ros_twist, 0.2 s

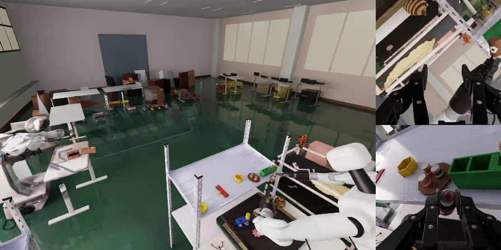R 595 -169 372, 79 56 -26, 41 -79 -45, 20. L 441 44 293, 34 -85 -39, 75 -1 66, 46. Camera -117 1122 1421, 79 -45 -42, -49 -87 0

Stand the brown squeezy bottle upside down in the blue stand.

right_twist: {linear: {x: -0.077, y: 0.046, z: -0.083}, angular: {x: 0.42, y: 0.03, z: -0.17}}
right_gripper: {position: 0.000}
left_twist: {linear: {x: 0.000, y: 0.000, z: 0.000}, angular: {x: 0.00, y: 0.00, z: 0.00}}
left_gripper: {position: 0.046}
